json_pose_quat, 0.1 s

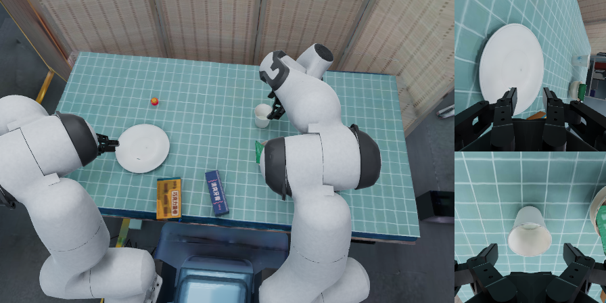R 624 -166 121, 0 35 -94, -100 1 1, 85. L 427 389 105, 31 -75 -58, 19 -55 81, 35. Camera -28 -44 1160, 40 2 -91, 7 -100 1
{"right": {"position": [0.624, -0.166, 0.121], "rotation": [0.124, -0.692, 0.700, 0.127], "gripper": 0.085}, "left": {"position": [0.427, 0.389, 0.105], "rotation": [0.448, 0.875, 0.159, 0.093], "gripper": 0.035}}

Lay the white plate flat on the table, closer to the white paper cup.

{"left": {"position": [0.428, 0.420, 0.063], "rotation": [0.454, 0.876, 0.145, 0.075], "gripper": 0.036}}
